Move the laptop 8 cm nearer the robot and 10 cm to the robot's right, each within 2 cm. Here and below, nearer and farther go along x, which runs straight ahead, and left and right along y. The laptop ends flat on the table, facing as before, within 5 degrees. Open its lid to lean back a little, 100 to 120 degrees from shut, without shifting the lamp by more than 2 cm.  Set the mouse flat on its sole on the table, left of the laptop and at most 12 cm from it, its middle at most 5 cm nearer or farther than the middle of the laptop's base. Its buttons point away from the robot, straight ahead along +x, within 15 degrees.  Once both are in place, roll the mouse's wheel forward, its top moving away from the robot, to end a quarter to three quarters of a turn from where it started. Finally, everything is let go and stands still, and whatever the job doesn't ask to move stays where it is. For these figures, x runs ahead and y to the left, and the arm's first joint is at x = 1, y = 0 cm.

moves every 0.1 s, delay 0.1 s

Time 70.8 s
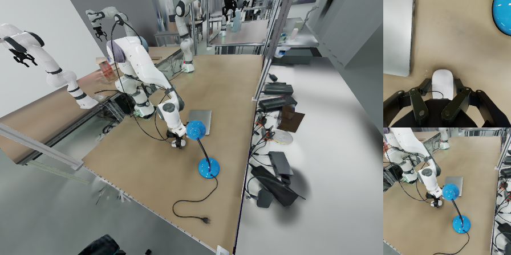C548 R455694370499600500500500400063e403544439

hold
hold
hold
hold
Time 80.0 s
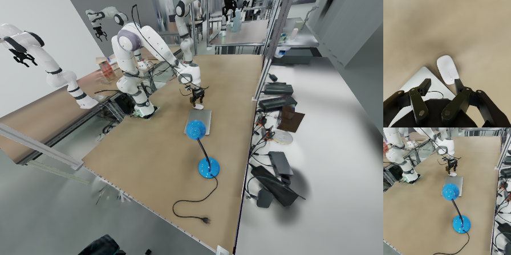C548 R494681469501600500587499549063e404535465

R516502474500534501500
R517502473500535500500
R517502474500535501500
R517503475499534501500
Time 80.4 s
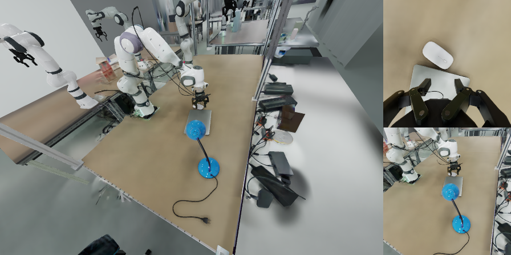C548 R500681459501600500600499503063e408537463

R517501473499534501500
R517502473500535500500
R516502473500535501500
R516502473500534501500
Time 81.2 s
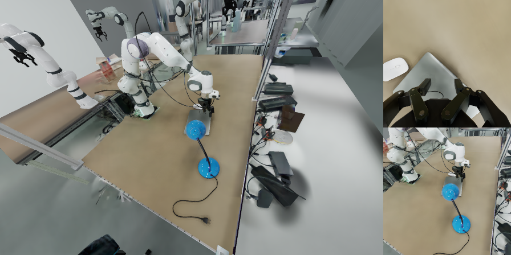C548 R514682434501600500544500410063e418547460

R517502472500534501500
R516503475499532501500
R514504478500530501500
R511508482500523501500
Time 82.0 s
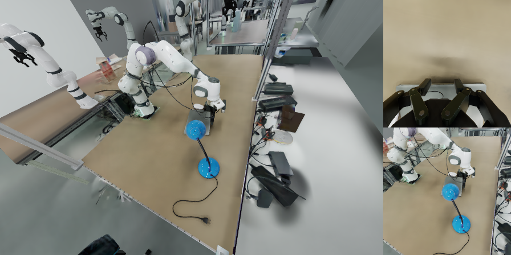C548 R522687419500600501481501402063e426557458

R501503499
hold
hold
hold
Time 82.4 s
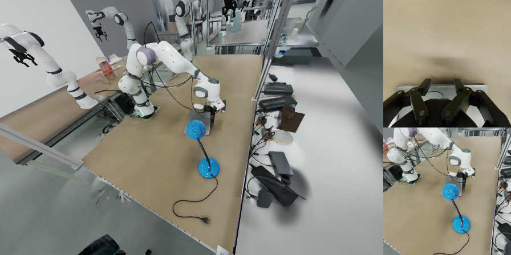C548 R522688419500600500481500402063e426558458

hold
R500506500
R499512500
R499514499
R501512500
R500506501
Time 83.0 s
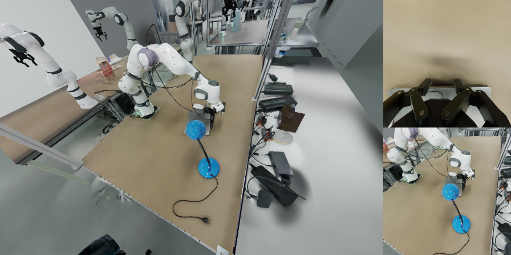C548 R522693419500600500481500402063e428560458

R499503501
R497501501
R495501501
R495500501
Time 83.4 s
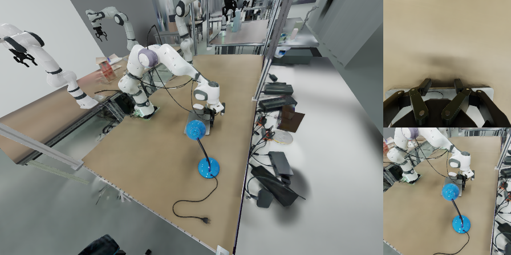C548 R521694420500600500481500402063e428560458

R495499501
R495499501
R495499502
R493500502
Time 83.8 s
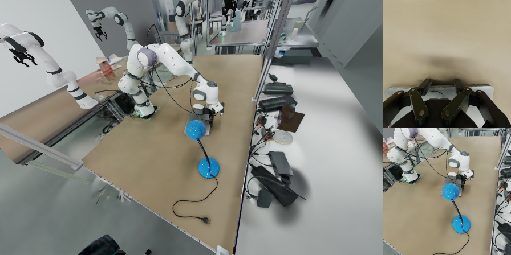C548 R520694420500600500481500402063e427559458

R491500503
R489500503
R486501504
R484501504
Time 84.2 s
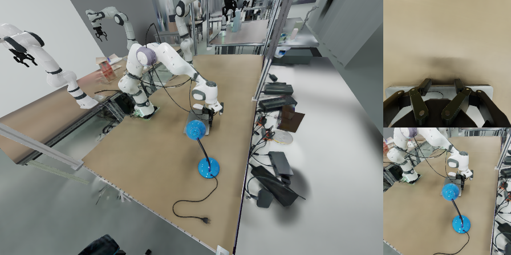C548 R518693420501600499481500402063e426557459

R482502505
R480501505
R480501504
R480501504
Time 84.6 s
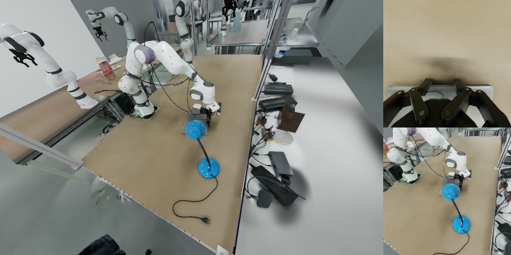C548 R514693421501600500481500402063e424555459

R481501504
R480501504
R480501504
R480501504
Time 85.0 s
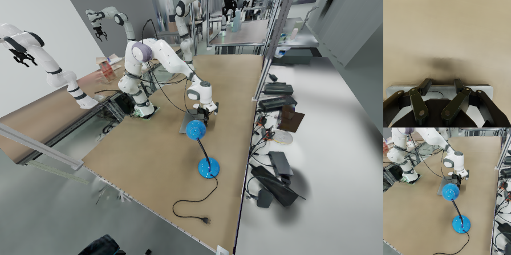C548 R508693422501600500481500402063e422551459

R480501504
R483501503
R486501503
R490501502
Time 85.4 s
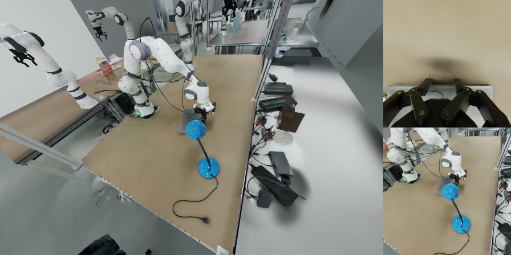C548 R505693422501600500481500402063e420549460

R492501502
R492501501
R492502501
R492502501
R492502501
R492502501
R492502501
R496500501
R499498500
R499491500
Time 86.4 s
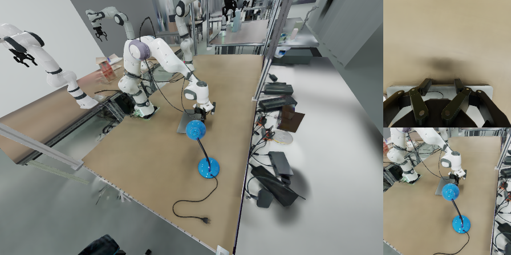C548 R504692422501600500481500402063e419548460

R499485500
R502482516500495501500
R503483532500491501500
R505492546500488500500
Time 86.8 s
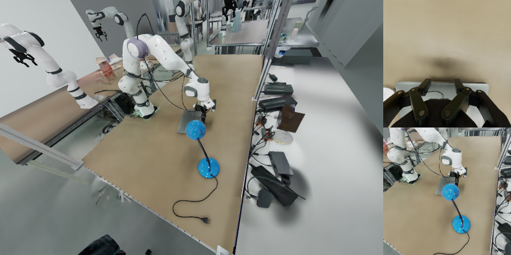C548 R506686429499600501488500401063e417546462

R504498545500488500500
R505502543500488500500
R507500544499487500500
R505499538499489499500
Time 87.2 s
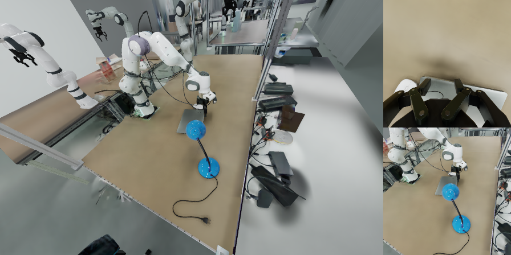C548 R508686449499600500507500400063e416544467

R503500530500492499500
R501503514500495500500
R501506506
R500505501
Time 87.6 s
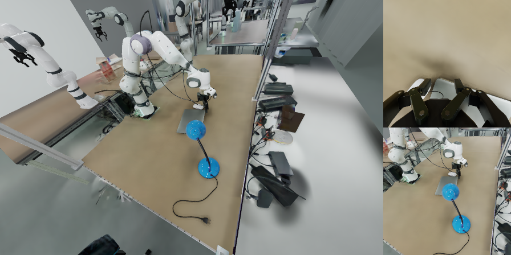C548 R509686457500600500515500401063e417544470

R501502500
hold
hold
hold
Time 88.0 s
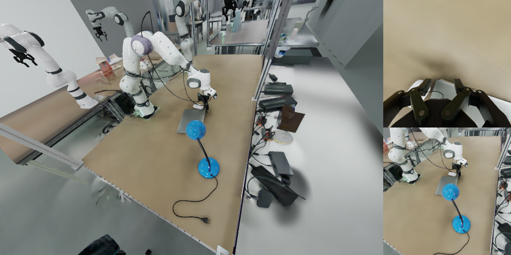C548 R510687457500600500515500401063e418545470

hold
R499507500
R498515501500499500500
R499517500
R501513500
R500505499
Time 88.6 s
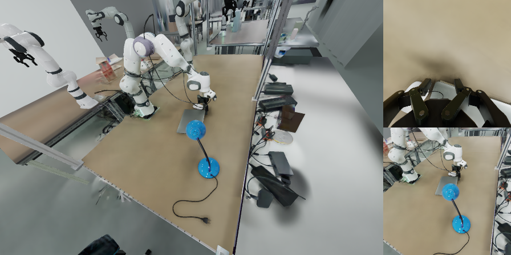C548 R509692457499600500516500401063e419547470

R500503498
R498503497
R497502497
R497501498
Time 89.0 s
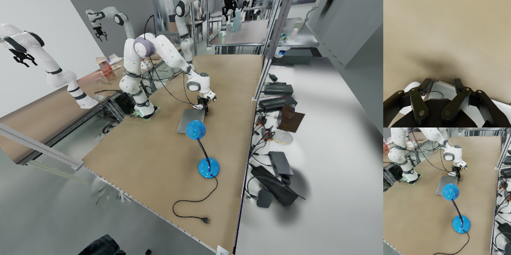C548 R508694456499600500516500401063e420547470

R497499498
R496499497
R495500497
R492500495
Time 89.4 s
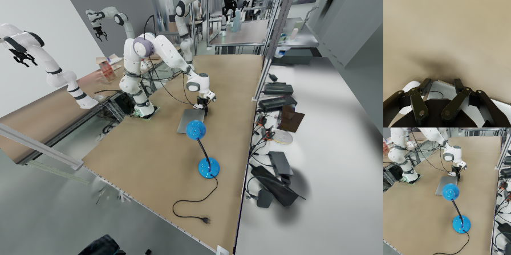C548 R508694456500600500516500401063e419547469

R490500493
R487500490
R486500489
R500500500
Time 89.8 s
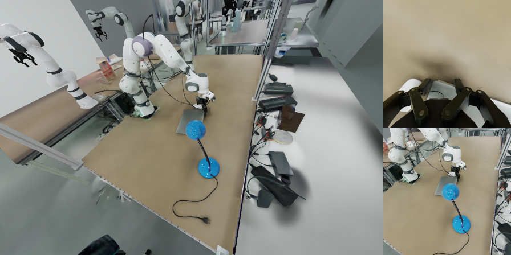C548 R506693455500600500516500401063e418546469

R500500500
R502500501
hold
hold
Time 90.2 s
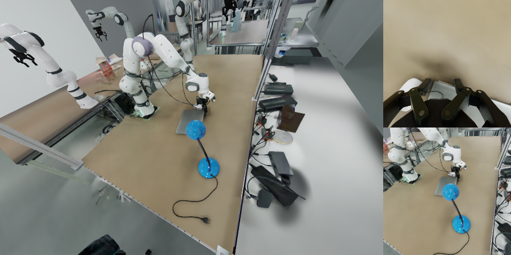C548 R506693455499600500516500401063e418546469

hold
R498502498
R496503496
R494502494
R492501493
R489501490
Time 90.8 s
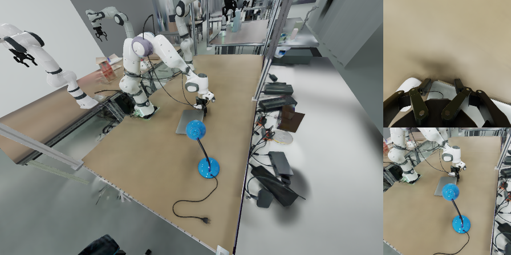C548 R505694454500600500516500401063e418546468

R485501487
R484501487
R484500488
R486499489
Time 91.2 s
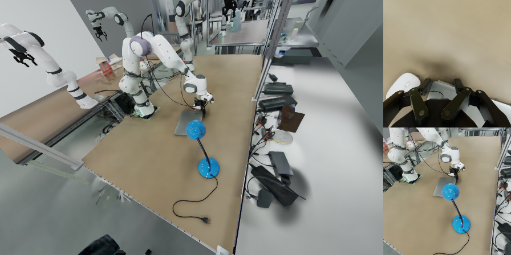C548 R502694451500600500516500401063e417545467

R500500500
R500500500500500500500
hold
hold
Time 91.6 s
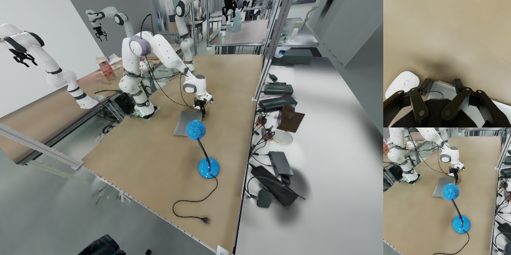C548 R502694451500600500516500401063e417544467

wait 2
R498499499
R495499498
R493499496
R490499494
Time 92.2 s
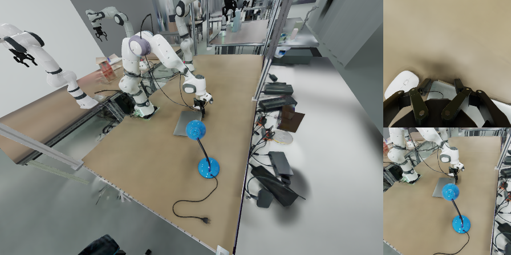C548 R501694450501600500516500401063e416544467

R487499491
R485499489
R485500489
R485501489
